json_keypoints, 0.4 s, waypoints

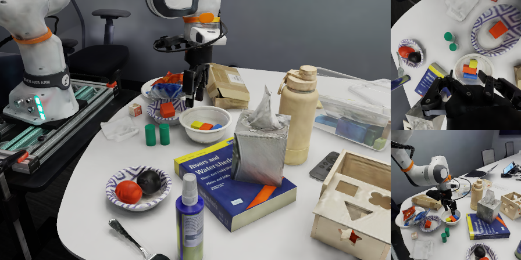R 430 46 118, -3 -22 -98, 7 97 -22, 77. Camera 689 -820 577, -24 82 -52, 96 28 0
{"arm": {"points": [434.4, 71.8, 235.2, 427.1, -1.2, 128.6, 433.4, 93.2, 107.5]}}

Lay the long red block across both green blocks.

{"arm": {"points": [460.1, 60.4, 224.8, 445.8, 12.9, 105.3, 469.6, 106.7, 104.4]}}
